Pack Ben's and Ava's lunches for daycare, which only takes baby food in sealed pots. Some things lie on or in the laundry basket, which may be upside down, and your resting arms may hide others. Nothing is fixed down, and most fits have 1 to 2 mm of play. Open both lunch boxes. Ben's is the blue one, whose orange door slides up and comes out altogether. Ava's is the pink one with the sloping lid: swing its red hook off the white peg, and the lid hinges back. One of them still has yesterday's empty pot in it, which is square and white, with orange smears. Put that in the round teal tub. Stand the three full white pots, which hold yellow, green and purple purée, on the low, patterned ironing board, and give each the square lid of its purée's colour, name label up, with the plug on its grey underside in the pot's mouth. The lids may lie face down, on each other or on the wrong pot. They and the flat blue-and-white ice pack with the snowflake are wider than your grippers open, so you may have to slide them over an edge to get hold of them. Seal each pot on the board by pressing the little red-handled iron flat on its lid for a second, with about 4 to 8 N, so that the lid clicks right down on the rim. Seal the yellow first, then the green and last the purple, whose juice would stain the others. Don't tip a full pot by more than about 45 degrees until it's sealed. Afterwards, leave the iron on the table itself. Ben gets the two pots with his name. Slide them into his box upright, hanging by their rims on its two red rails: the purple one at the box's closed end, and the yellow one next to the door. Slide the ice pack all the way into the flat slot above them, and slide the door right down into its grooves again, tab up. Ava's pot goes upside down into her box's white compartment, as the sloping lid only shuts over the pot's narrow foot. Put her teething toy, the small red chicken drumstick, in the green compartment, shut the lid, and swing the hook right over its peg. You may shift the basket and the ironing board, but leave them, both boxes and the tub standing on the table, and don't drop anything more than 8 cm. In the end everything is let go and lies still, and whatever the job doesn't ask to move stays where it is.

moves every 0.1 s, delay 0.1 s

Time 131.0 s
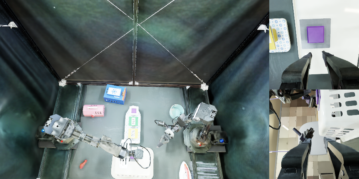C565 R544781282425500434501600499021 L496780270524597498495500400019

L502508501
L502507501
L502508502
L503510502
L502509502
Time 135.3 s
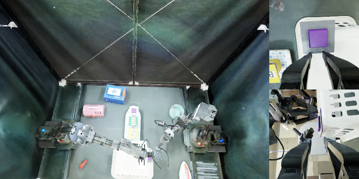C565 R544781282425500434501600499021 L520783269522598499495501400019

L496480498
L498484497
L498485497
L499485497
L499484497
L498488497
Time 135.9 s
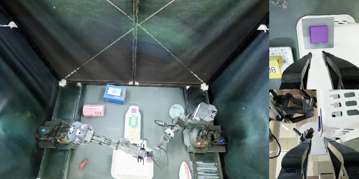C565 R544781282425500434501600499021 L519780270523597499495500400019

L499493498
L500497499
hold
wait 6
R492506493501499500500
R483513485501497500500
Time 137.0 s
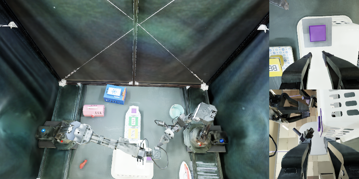C565 R544781282425500434501600499021 L519778270524597499495500400019

R481512481501497501500
R482509484
R483503488
R484500490
R489499494
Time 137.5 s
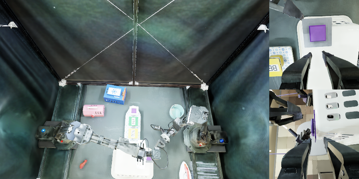C565 R537786275427500432501600499021 L519778270524597499495500400019

R493499498
R497498500500500500492
R499496500500499501492
R499496499500499501481
R499495500500500501485
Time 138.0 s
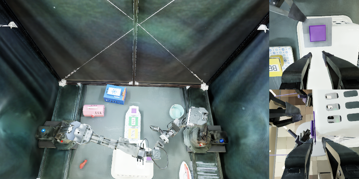C565 R536786274427501432501600500004 L519778270524597499495500400019

R498496500
R499496500
R499497500
R499497500
R499493501
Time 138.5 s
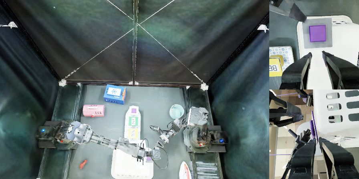C565 R536785274427500432501600499003 L519778270524597499495500400019

R499490502
R501484503
R503481503
R503486503
R502494502
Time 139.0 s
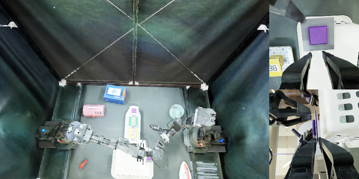C565 R536779274427500431500600499002 L519778270524597499495500400019

R501500502
R501500502
hold
R501501502
R500501502
hold
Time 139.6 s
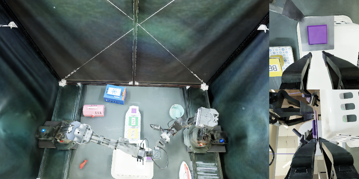C565 R536778274427500432500600500002 L519778270524597499495500400019

hold
hold
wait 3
L488502509503499501481
L477504519506499502481
L469505525507498503493
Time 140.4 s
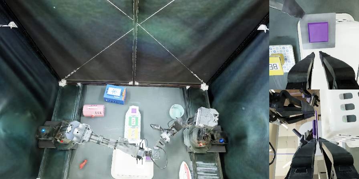C565 R537778275427500432500600500002 L515779272523597502495503400000

L478503518505499502500
R498500504496500497499 L477505519506499502500
R496500509492501494499 L473506523507498502500
R494501512490502491499 L468506527508498502500
R494500510493502494499 L477505521506498502500
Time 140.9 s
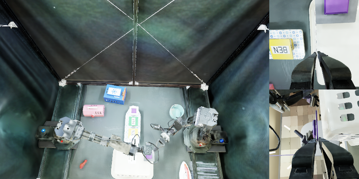C565 R536779277426500433507599492002 L503780281520597511496512401000

R494498509493501495499 L476507521506498502500
R494497510491501494499 L472509525507498503500
R493497512490502492499 L468508528509498503500
R494498509493502495499 L476508522507498503500
R495497509493501495499 L476508523507498503500
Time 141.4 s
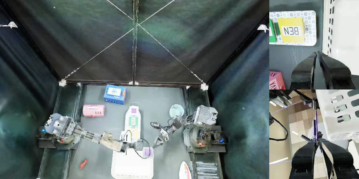C565 R535778281424499435517596479002 L492781290518596521497522402000

R494497511491501494499 L472510526507498503500
R494496513490501493499 L468510529508498503500
R494497510493501495499 L476509523507498503500
R494498510493501496499 L476509524507497503500
R494497511491501495499 L472510528508497503500
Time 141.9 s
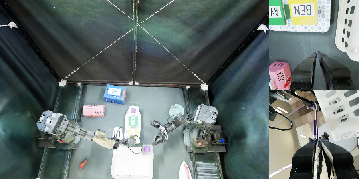C565 R534778284423498436526590466002 L481783298515594530498531405000

R494497513490502493499 L467511531509497504500
R495497510493501495499 L476510525507497503500
R495497510493501495499 L475511525507497504500
R494496511491501494499 L471511526508498504500
R493496514490501494499 L466511531509497505500
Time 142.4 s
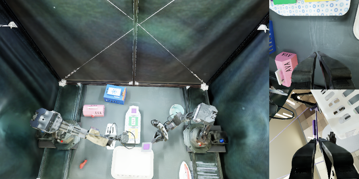C565 R533777289422498438535581453002 L469784308512591539499540408000

R494496511493501496499 L475510524507497504500
R494497511493501496499 L474510525507497504500
R495497511491500494499 L470511527508497504500
R494496514489500494499 L466512531509497505500
R494497512493501496499 L474510524507497504500
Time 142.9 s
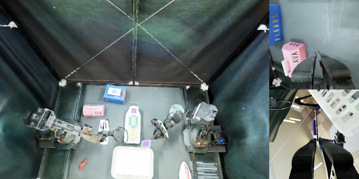C565 R532776293421496439542569441002 L457786318509587548500549413000

R495497511492501496499 L473510524507497504500
R494497512491500494499 L470511526508498505500
R493497514489500493499 L465512530510497506500
R494497512493501496499 L473510523508497505500
R495497511493500496499 L472509523508497505500
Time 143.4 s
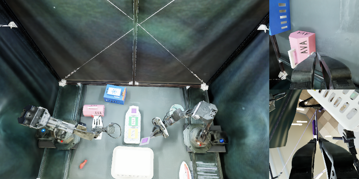C565 R531776297420495440547558433002 L446788326506583556500556417000

R495497512491500494499 L468510526508498506500
R494497514490500494499 L465511529509497506500
R495497512492500495499 L472510524508497505500
R494497515490500494499 L483508515505498504500
R493496519486500492499 L491506508503499504500
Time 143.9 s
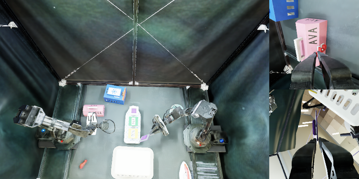C565 R530775301419494441551543426002 L436790335503577563500563423000

R493497515490500494499 L494505505502499504500
R494498515491500494499 L495505504502498504500
R494498514490499494499 L495505504502498504500
R494498515490500494499 L495505504502498504500
R495498511493500496499 L495505504501499504500
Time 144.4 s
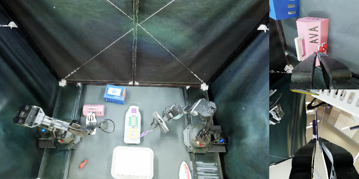C565 R528775308419493442556521420002 L435790335502577564500564423000

R495497510494500496499 L497503502
R496497510493499496499 L498502501
R496497511492499496499
R496496511492499496499
R496496509494500496499
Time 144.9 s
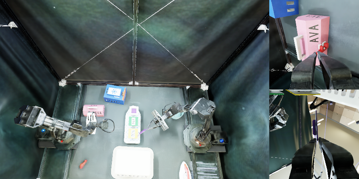C565 R528774311419492442558508419002 L434791336500576565499565424000

R497497506497500498499
R497497504
R497497504
R497497504
R497498503
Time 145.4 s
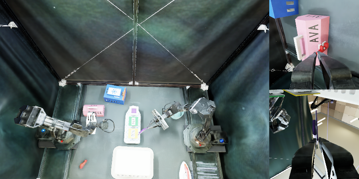C565 R528774312419492442558504419002 L434791336500576565499565424000

R498498502
R498499502
R499499501
hold
hold
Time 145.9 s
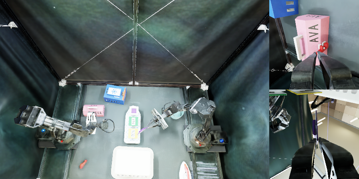C565 R527774313419492442558504419002 L434791336500576565499565424000

R498500507494500496499
R496501515488499491499
R495503520484498488499
R496504520483498488499
R495505520483497488499
R496506519482497488499
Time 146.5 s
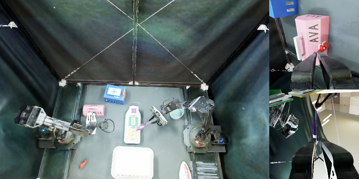C565 R525774321419492442558475422002 L434791336500576565499565424000

R496506518482497488499
R496506518483497488499
R496507519483496487499
R496508519483496487499
R496509519483496487499
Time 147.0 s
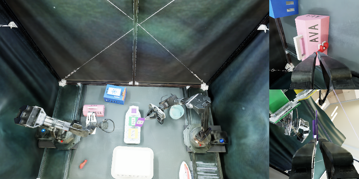C565 R523777329420492440553444436002 L434791336500576565499565424000

R496509518483496487499
R496508518484496487499
R496508518484496486499
R496508518484496486499
R496508518484496486499
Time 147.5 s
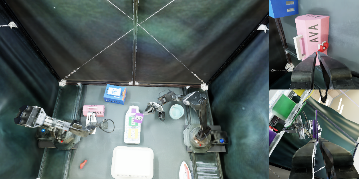C565 R521781337422493438541420457002 L434791336500576565499565424000

R496508519484496486499
R496508519484496486499
R496509519485496485499
R495509520485496485499
R496508519487496486499
